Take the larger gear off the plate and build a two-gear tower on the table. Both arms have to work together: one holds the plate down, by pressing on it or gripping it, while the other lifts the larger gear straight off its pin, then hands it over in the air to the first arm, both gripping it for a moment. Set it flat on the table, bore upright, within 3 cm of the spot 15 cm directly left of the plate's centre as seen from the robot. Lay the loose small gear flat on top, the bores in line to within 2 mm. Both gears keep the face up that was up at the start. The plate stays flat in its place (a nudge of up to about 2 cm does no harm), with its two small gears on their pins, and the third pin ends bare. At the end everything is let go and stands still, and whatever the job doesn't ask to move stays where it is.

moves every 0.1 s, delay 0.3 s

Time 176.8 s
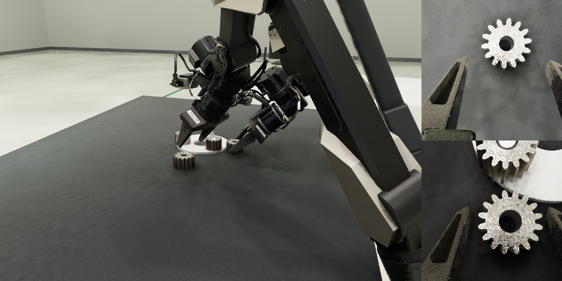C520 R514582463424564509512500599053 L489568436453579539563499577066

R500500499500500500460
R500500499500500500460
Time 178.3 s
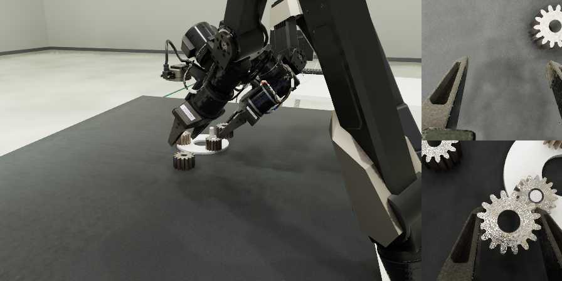C520 R505568453424565506507499600043 L486560418448577538558498582066

R482507483 L514477440504492506500
R489500492 L521481441503492507500
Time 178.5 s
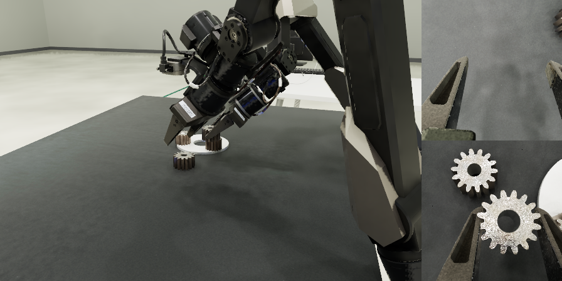C520 R498569445424565503504499600043 L485555407445575537554498584066

R494496498 L526484443503492508500
R497494501 L532491447503493508500
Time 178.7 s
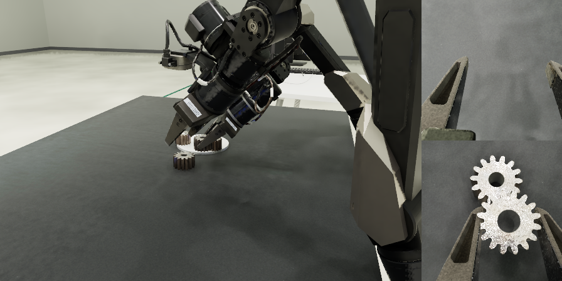C520 R494572440424565503503499600043 L488551396441573536550498587066

R496493501 L535495450502492509500
R496493501 L534500459501493509500
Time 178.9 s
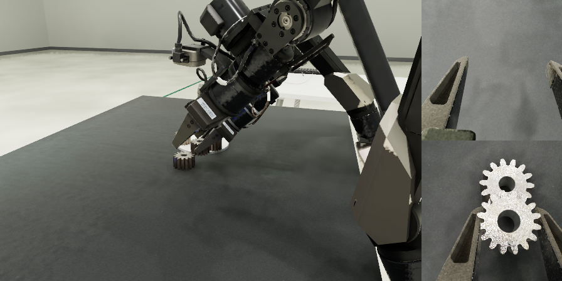C520 R493573439424565503503498600043 L492548385437570534546498589066

R497493501 L532503468502494509500
R497493501 L523504479501496507500
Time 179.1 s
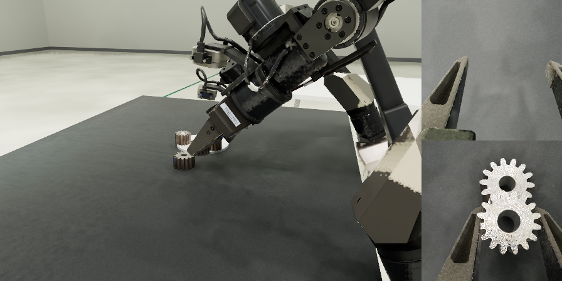C520 R493573439424565503503498600043 L501548372431566531540499592066

R497495501 L516503485500497506500
R498497501 L506501491500497504500
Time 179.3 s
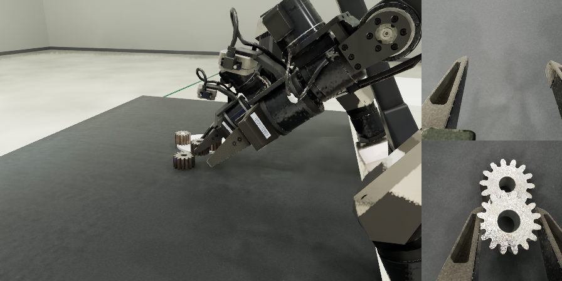C520 R493573439424565503503499600043 L507549366427562529537500593066

L502499498
hold
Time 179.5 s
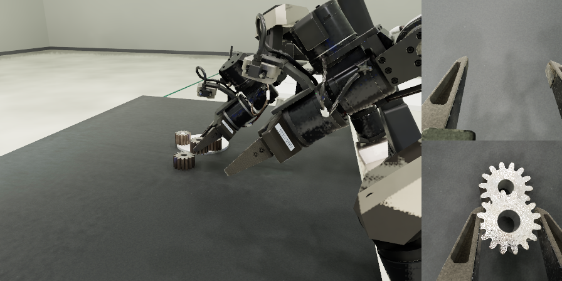C520 R492572439424565503503499600043 L510550364425560528536501593066

hold
hold
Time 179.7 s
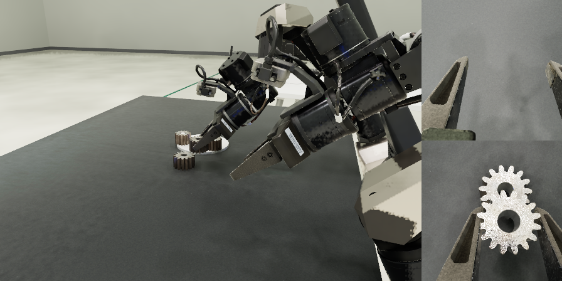C520 R492572439424565503504500600043 L511550362423558527534502594066

R492501501
R483503501
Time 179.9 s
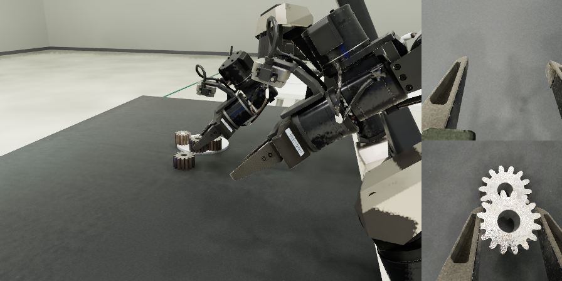C520 R492572439424564503504500600043 L511550362423558527535502594066

R480506502
R483510501
R490511500
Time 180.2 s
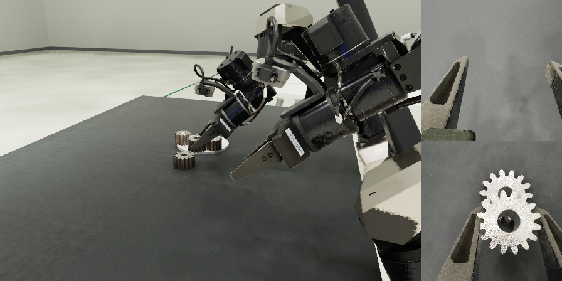C520 R490571439423564503503500600043 L511550362423558527535502594066

R495510500
R499506499
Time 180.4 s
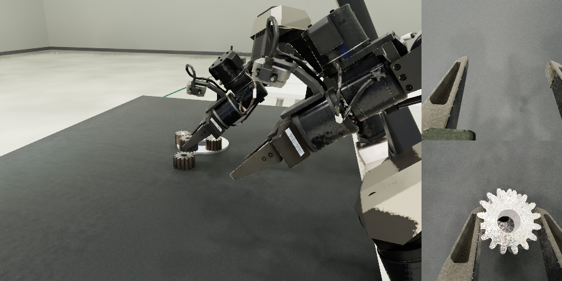C520 R486572440423564503504500600043 L511550362423558527535502594066

R499503499
hold
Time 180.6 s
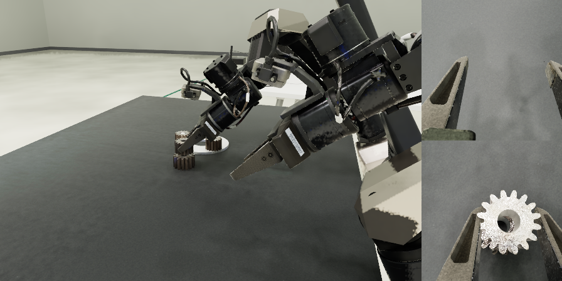C520 R483574440423564504504500600043 L511550362423558527535502594066

hold
hold
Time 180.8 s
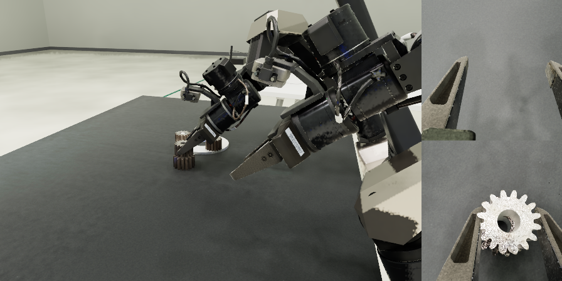C520 R483575440424564504504499600043 L511550362423558527535502594066

hold
hold
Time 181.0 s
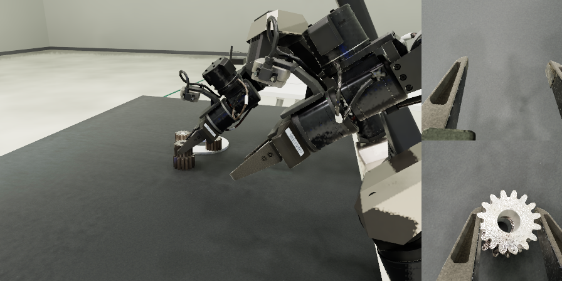C520 R483575440424564503504500600043 L511550362423558527535502594066

hold
hold
hold
hold
hold
R501500499
R502500499
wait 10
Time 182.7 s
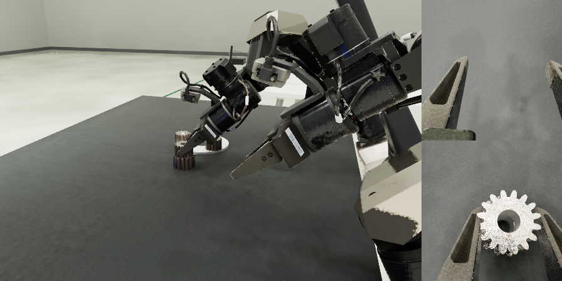C520 R483575440424564503504500600043 L511550362423558527535502594066

R500500500500499500518
R500500499500499500518
R500500500500500500515
R501503500
R501504500
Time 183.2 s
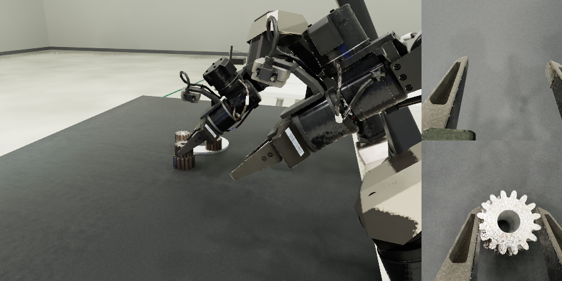C520 R483575440423564503504500600051 L511550362423558527535502594066

R500502500
hold
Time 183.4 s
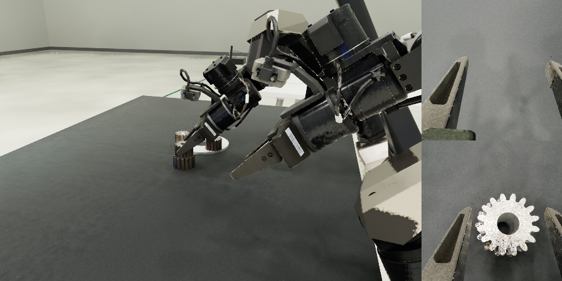C520 R483574440423564503504500600059 L511550362423558527535502594066

R504493500
R508484500
R513474499
R514467500
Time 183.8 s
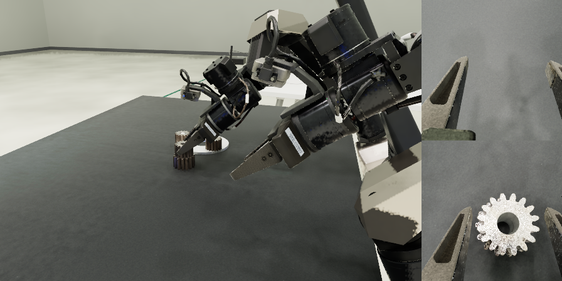C520 R484574440424565503503500600059 L511550362423558527535502594066

R511474501
R507481501
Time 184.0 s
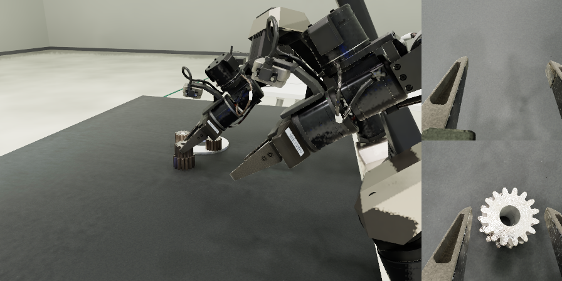C520 R485571439424565503503499600059 L511550362423558527535502594066

R503491501
R502497500
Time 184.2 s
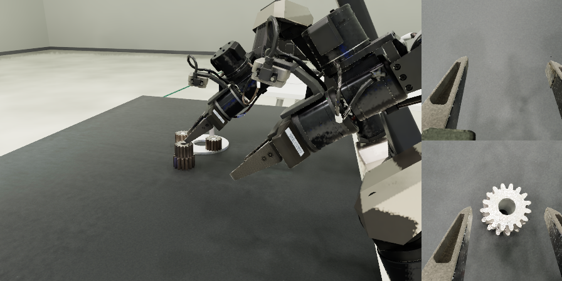C520 R488565439423564502503500600059 L511550362423558527535502594066

hold
hold
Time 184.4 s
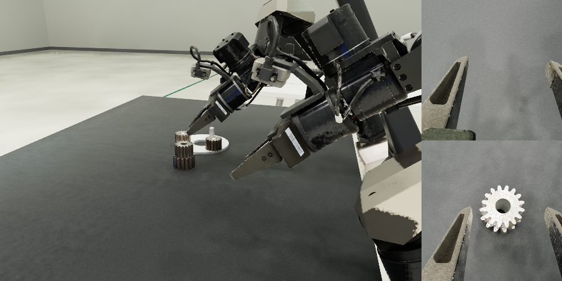C520 R489562439423564502503500600059 L511550362423558527535502594066

hold
hold
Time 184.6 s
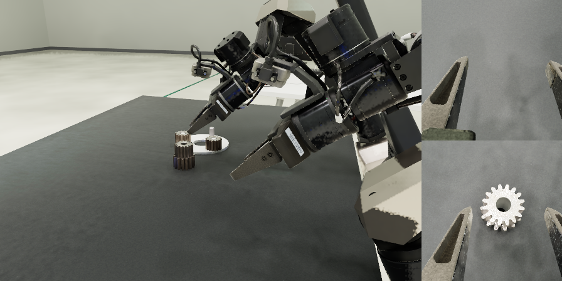C520 R489562439423564502503500600059 L511550362423558527535502594066

hold
hold
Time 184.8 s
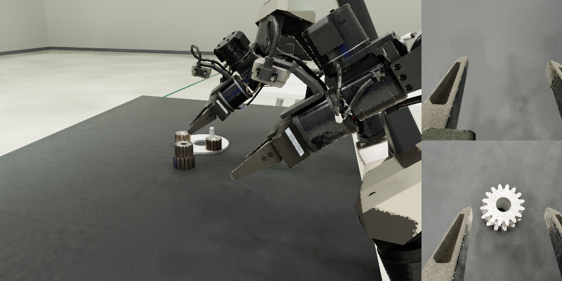C520 R489562439423564502503500600059 L511550362423558527535502594066

hold
hold
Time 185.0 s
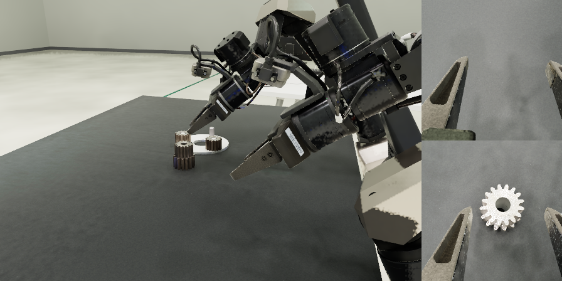C520 R489562440423564503503500600059 L511550362423558527535502594066

hold
hold
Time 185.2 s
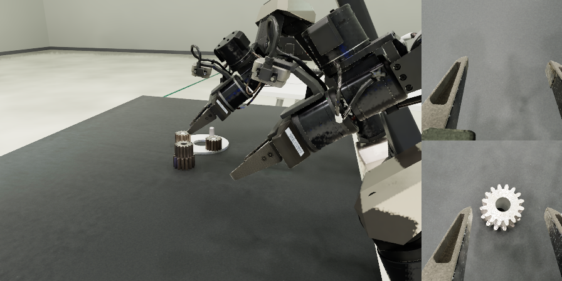C520 R489562439423564503503500600059 L511550362423558527535502594066

hold
hold
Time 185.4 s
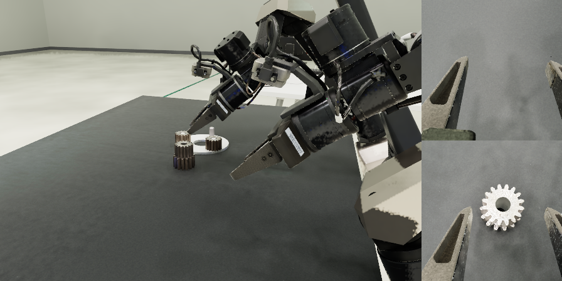C520 R489562439423564503503500600059 L511550362423558527535502594066

done
